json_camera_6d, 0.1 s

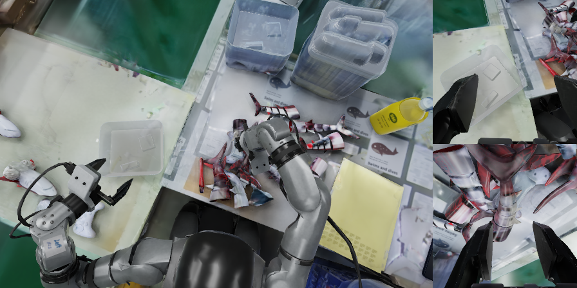R 84 -5 763, -7 4 100, -94 33 -8, 41. L -241 67 622, 46 -54 70, 83 54 -13, 80. Camera 858, 2 -20 -98
{"right": {"position": [0.084, -0.005, 0.763], "rotation": [0.330, 0.944, -0.018, -0.941, 0.327, -0.082], "gripper": 0.041}, "left": {"position": [-0.241, 0.067, 0.622], "rotation": [0.307, -0.648, -0.697, 0.832, 0.539, -0.135], "gripper": 0.080}}

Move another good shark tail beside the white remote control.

{"right": {"position": [0.082, -0.009, 0.808], "rotation": [0.329, 0.944, -0.016, -0.942, 0.327, -0.075], "gripper": 0.042}, "left": {"position": [-0.241, 0.066, 0.622], "rotation": [0.308, -0.648, -0.697, 0.832, 0.539, -0.133], "gripper": 0.080}}
